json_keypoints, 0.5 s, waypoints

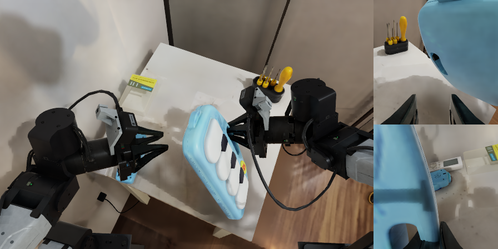R 254 -14 173, 12 92 -36, 94 -22 -26, 11. L 206 126 219, 34 -91 -24, -90 -39 18, 31. Camera 14 52 709, 43 4 -90, 4 -100 -2
{"right": {"points": [240.1, -124.7, 216.2, 239.4, -10.4, 176.6, 268.5, -17.2, 168.5]}, "left": {"points": [164.6, 234.7, 247.9, 182.9, 115.8, 223.8, 228.5, 135.5, 214.5]}}

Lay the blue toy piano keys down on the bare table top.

{"right": {"points": [220.3, -118.4, 244.4, 210.2, 1.6, 243.3, 230.1, 1.6, 241.2]}, "left": {"points": [179.1, 220.8, 230.1, 172.6, 98.6, 223.5, 222.2, 106.4, 221.0]}}
